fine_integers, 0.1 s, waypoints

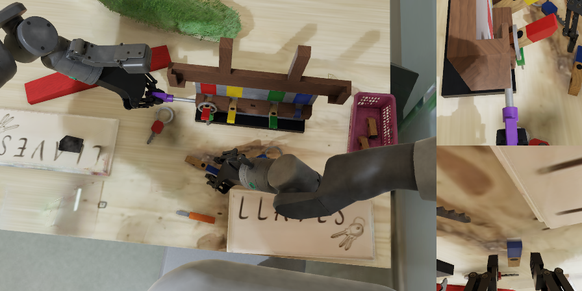R 304 90 29, 16 54 -83, -96 29 0, 31. L 416 224 94, 4 -71 -70, -100 -5 0, 10. Camera 130 53 841, 27 5 -96, 17 -99 0
30359,9043,2898,-15626,21052,4851,3149,41604,22369,9393,18120,-17136,7528,996

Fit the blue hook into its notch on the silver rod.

30314,9108,1661,-15687,21001,4853,3036,41641,22387,9375,18153,-17156,7535,0
